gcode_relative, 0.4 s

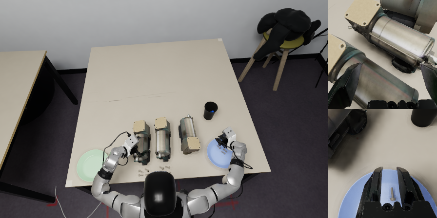R 345 -334 100, 66 38 -65, 48 -88 -3, 19. L 316 89 167, 45 -73 -51, -86 -51 -2, 81. Camera -86 -8 1174, 52 -2 -85, -7 -100 -2

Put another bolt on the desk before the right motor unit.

T1 G91 G1 X-29.0 Y-20.1 Z-14.8 A-1.4 B2.6 C-2.2 S20.7
T2 G91 G1 X-4.8 Y56.4 Z-3.1 A-2.5 B-1.4 C6.4 S81.8
